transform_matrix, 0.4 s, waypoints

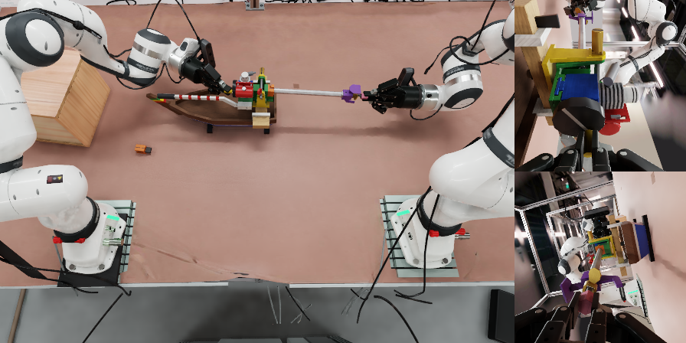R 389 -368 154, 0 100 8, -29 7 -95, 17. L 408 96 175, -61 -79 4, 4 2 100, 12. Camera -225 8 1027, 37 -1 -93, -2 -100 0
right matrix: 0.956 -0.293 0.000 0.389 0.023 0.072 0.997 -0.368 -0.293 -0.953 0.076 0.154; gripper: 0.017
left matrix: 0.789 0.038 -0.613 0.408 -0.614 0.024 -0.789 0.096 -0.015 0.999 0.042 0.175; gripper: 0.012

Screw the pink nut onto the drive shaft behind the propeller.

right matrix: 0.955 -0.296 0.018 0.392 0.001 0.067 0.998 -0.365 -0.297 -0.953 0.064 0.156; gripper: 0.000
left matrix: 0.790 0.037 -0.612 0.408 -0.613 0.024 -0.790 0.097 -0.014 0.999 0.042 0.176; gripper: 0.000
